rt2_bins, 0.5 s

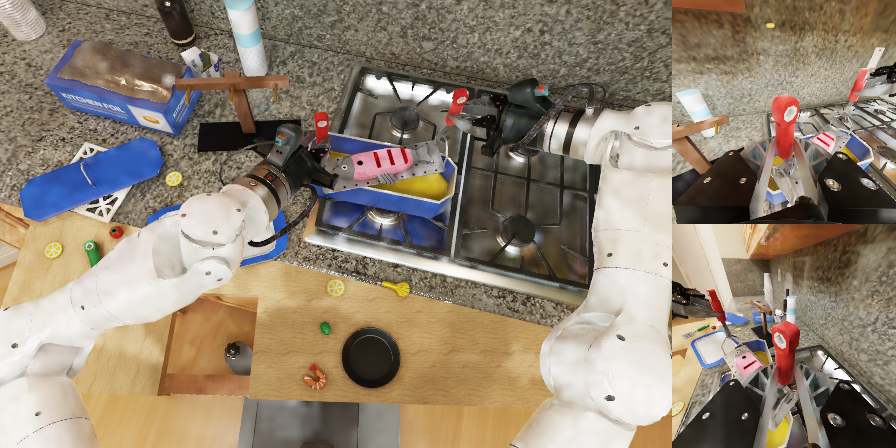R 652 -248 252, 47 79 -40, 86 -51 0, 20. L 590 -8 251, 82 -41 -40, -45 -89 0, 20. Camera 174 -56 849, 40 2 -92, 5 -100 0

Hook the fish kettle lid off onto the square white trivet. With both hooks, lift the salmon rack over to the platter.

0 128 128 128 128 127 128 234 128 128 128 128 128 127 229
